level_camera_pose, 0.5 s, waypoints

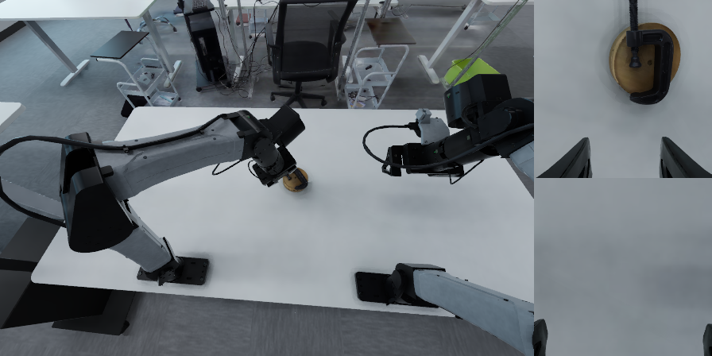R 331 412 261, 1 94 33, 100 1 -4, 98. L 24 486 293, 28 94 20, 83 -34 44, 44. Camera 620, -4 86 50, 100 4 0
R583603315501594533600501496098 L506621323528594520583466544044

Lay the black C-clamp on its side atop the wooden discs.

R583603315501594533600500497098 L499613318538588527578453541045
